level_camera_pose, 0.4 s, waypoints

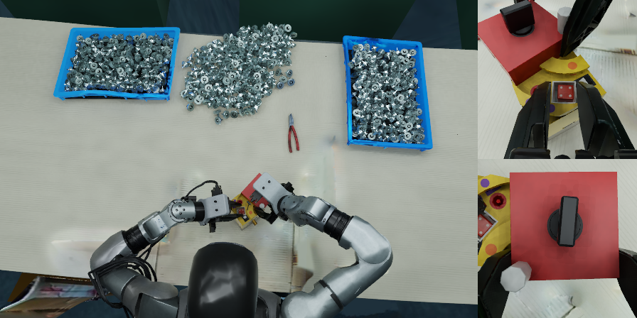R 84 1047 234, -36 86 35, 69 -1 72, 72. L 8 1046 202, 87 47 12, 11 3 -99, 20. Camera 1158, 1 95 31, 100 -1 0
R521762308464586535569499572072 L502762300587547512511503401020

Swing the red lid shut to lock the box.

R521762308464586535569499572031 L499752298590532531531505405020
